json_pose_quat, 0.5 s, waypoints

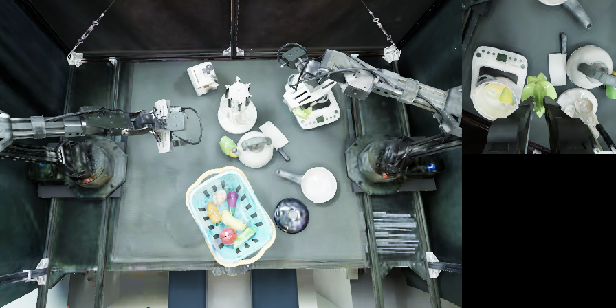R 131 -188 225, 4 -1 -100, -51 86 -2, 10. L 104 152 121, 19 -67 -72, 98 7 20, 64. Camera -215 27 1004, 26 -1 -97, -2 -100 1
{"right": {"position": [0.131, -0.188, 0.225], "rotation": [0.018, -0.264, 0.964, -0.008], "gripper": 0.010}, "left": {"position": [0.104, 0.152, 0.121], "rotation": [0.330, 0.659, 0.651, -0.181], "gripper": 0.064}}

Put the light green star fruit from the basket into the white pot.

{"right": {"position": [0.238, -0.248, 0.188], "rotation": [0.004, -0.258, 0.966, 0.001], "gripper": 0.000}, "left": {"rotation": [0.331, 0.659, 0.651, -0.181]}}
